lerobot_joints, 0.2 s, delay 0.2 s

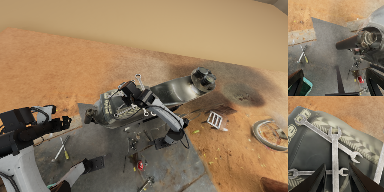R joints 42 104 119 -70 10 6, 352 -39 58, 54 26 -80, 51 -86 7, 37. L joints 12 76 98 -85 7 12, 270 349 59, 46 -2 -89, -2 -100 1, 98. Camera 58 -3 643, 41 -23 -88, -26 -96 13
{"right_j1.pos": 41.5, "right_j2.pos": 103.8, "right_j3.pos": 119.4, "right_j4.pos": -69.8, "right_j5.pos": 9.5, "right_j6.pos": 6.0, "right_grip.pos": 38, "left_j1.pos": 12.3, "left_j2.pos": 76.4, "left_j3.pos": 97.7, "left_j4.pos": -84.7, "left_j5.pos": 6.7, "left_j6.pos": 11.9, "left_grip.pos": 100}

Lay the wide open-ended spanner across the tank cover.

{"right_j1.pos": 41.4, "right_j2.pos": 103.8, "right_j3.pos": 117.4, "right_j4.pos": -67.9, "right_j5.pos": 9.3, "right_j6.pos": 5.9, "right_grip.pos": 39, "left_j1.pos": 12.3, "left_j2.pos": 76.4, "left_j3.pos": 97.7, "left_j4.pos": -84.7, "left_j5.pos": 6.7, "left_j6.pos": 11.9, "left_grip.pos": 100}
